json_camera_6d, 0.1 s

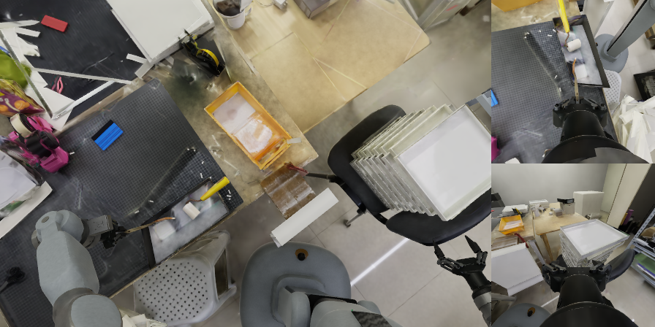R 645 236 1048, -13 -70 70, 99 -15 3, 102. L -390 225 1078, 19 19 96, 31 92 -24, 9. Camera 1200, 0 -15 -99
{"right": {"position": [0.645, 0.236, 1.048], "rotation": [-0.084, -0.699, -0.710, 0.989, -0.148, 0.030], "gripper": 0.102}, "left": {"position": [-0.390, 0.225, 1.078], "rotation": [0.931, -0.344, -0.120, 0.308, 0.919, -0.244], "gripper": 0.009}}

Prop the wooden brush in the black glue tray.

{"right": {"position": [0.645, 0.236, 1.048], "rotation": [-0.084, -0.699, -0.710, 0.989, -0.148, 0.030], "gripper": 0.102}, "left": {"position": [-0.391, 0.225, 1.086], "rotation": [0.931, -0.345, -0.121, 0.309, 0.920, -0.242], "gripper": 0.000}}
